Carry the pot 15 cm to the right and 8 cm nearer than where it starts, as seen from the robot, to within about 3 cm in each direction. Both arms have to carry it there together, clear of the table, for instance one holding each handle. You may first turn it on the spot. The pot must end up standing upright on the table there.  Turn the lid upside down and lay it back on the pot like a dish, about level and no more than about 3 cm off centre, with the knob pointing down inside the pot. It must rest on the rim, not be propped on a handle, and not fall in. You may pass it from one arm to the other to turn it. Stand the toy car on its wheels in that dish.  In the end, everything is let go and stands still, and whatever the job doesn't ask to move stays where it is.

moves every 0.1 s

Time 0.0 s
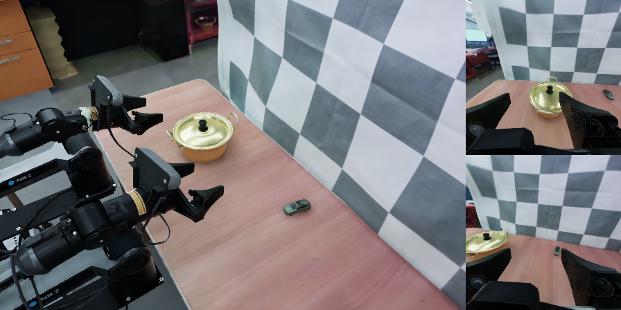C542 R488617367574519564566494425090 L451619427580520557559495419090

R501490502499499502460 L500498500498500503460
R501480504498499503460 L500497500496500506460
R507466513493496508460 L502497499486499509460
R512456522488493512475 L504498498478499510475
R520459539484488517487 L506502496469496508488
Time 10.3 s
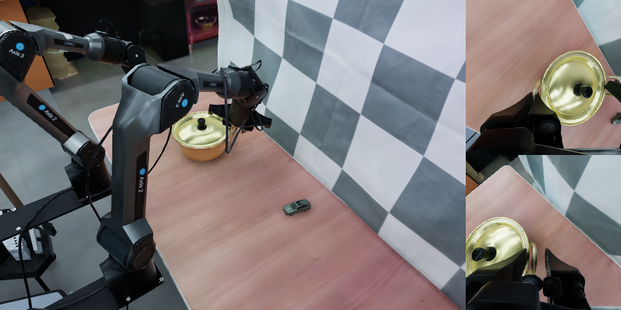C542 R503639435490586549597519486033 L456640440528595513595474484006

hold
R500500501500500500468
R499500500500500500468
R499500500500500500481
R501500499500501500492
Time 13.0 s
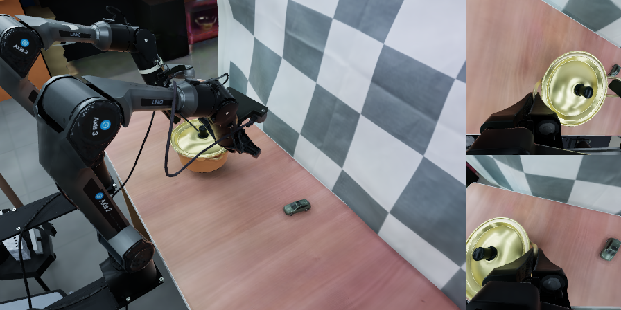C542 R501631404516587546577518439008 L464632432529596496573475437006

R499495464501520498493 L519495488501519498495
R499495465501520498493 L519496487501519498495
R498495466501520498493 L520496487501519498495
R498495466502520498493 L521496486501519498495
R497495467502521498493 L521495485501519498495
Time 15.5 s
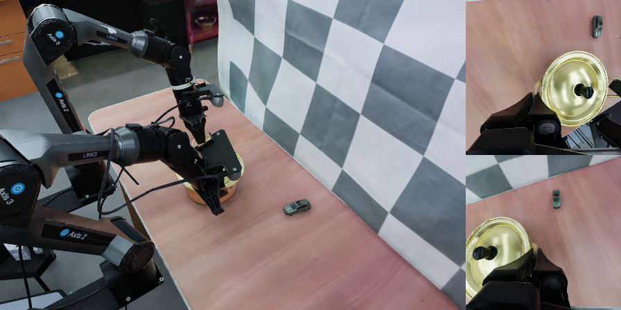C542 R496638375542586529532516407008 L480640419524595480526474407006

R501501498 L498502498
L497502498
L497501498
L498501498
L498501498
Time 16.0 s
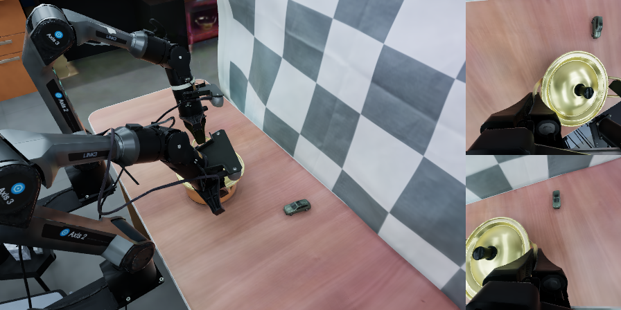C542 R496638375542586529532516407008 L480640419525595481526474407006

L499501499
hold
R500501499501502501539 L499501499500500501530
R500501499500502501539 L499501499500500501530
R499501500499499500530 L500500501500502500522
R497500502498495499510 L504496503502505498500
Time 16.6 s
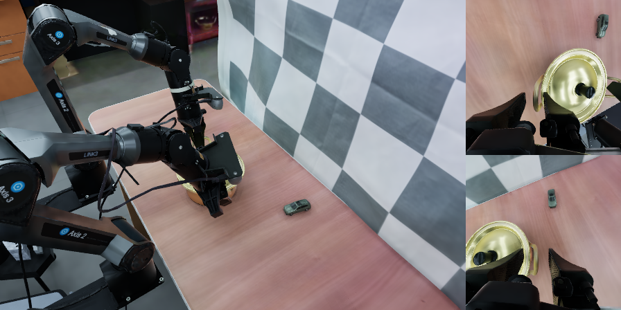C542 R497639374542586528525519405045 L479642418522595479532473409034

R498500502498495499500 L505495504503505497500
R498500501498495499500 L505495504502504497500
R499499501499496499500 L504496504502503497500
L502490504502500498500
L498486505
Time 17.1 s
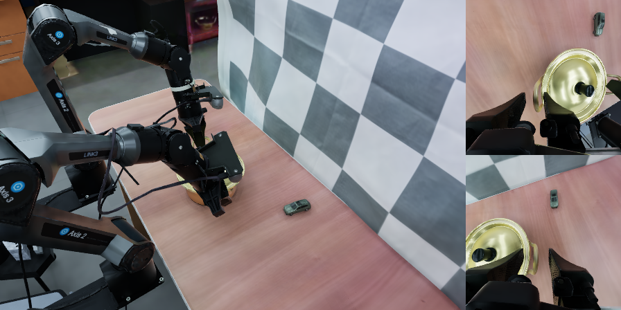C542 R497639374542586528530516406045 L479641418523595480527474407034

L492478507506491500500
L486473509510485501500
R497495500 L484471513514475499500
R495490500 L484473513517470496500
R490482506497496501500 L486473514517467490500
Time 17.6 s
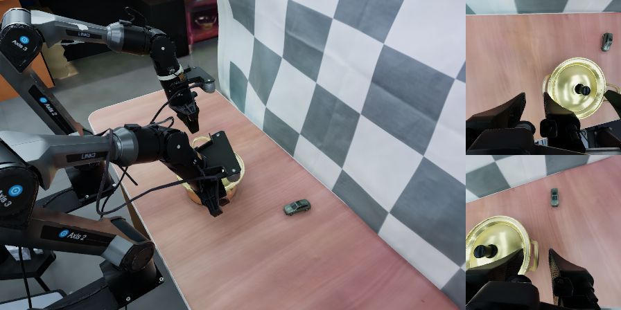C542 R495638374541587528531515406045 L475630422527596502548488413034

R487475514495493502500 L488473514517467485500
R483472530491487504500 L492470514514468479500
R479474541488483506500 L495467513512470474500
R479482546486482507500 L498464511508473470500
R479491545485481507500 L500463508506475467500
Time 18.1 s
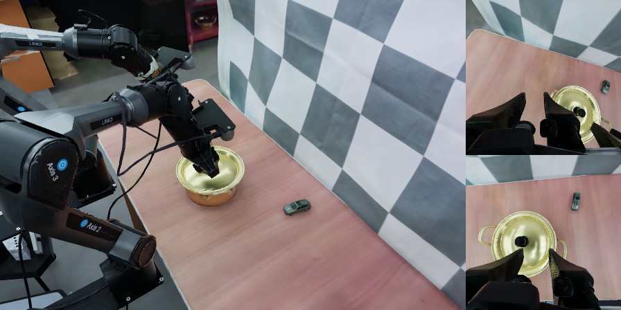C542 R488629388529593522549505413045 L472617427546582535576484437034

R484497534488485505500 L501461505502479464500
R489499526491489504500 L501460502499482462500
R494500514495494502500 L500461498496486463500
R498499507498497501500 L500463496494489465500
R500499503 L500472495494493472500
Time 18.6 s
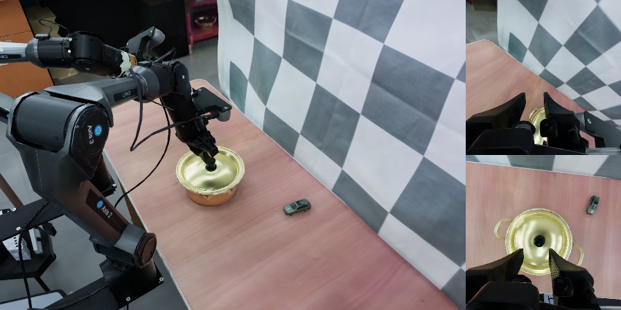C542 R484629395523596516560499420045 L472600428570554547572446456034

R501499502 L501480496495496479500
R501499502 L501489496497499488500
R501499502 L501497497498500494500
R501499502 L501500497499501497500
L501501498
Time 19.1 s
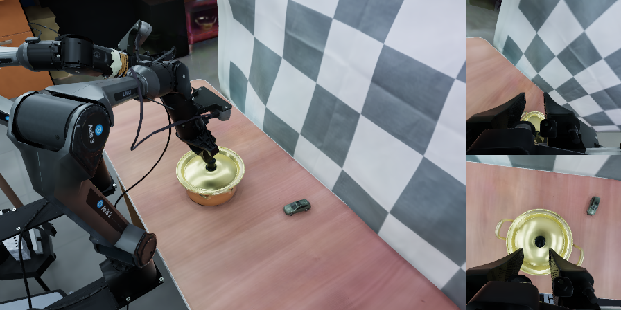C542 R484629396523596516560499420045 L471596428575546548565435460034

L501500498
L501500498
hold
hold
hold
